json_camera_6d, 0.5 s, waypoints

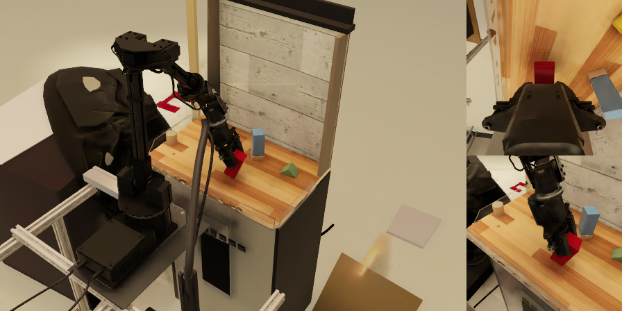R 4 6 1174, 37 84 40, 37 -53 76, 29. Camera 798, 0 -78 -62
{"arm": {"position": [0.004, 0.006, 1.174], "rotation": [-0.854, 0.135, 0.503, 0.366, -0.531, 0.764], "gripper": 0.029}}

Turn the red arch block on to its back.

{"arm": {"position": [-0.007, 0.000, 1.182], "rotation": [-0.897, -0.230, 0.377, 0.440, -0.544, 0.715], "gripper": 0.011}}
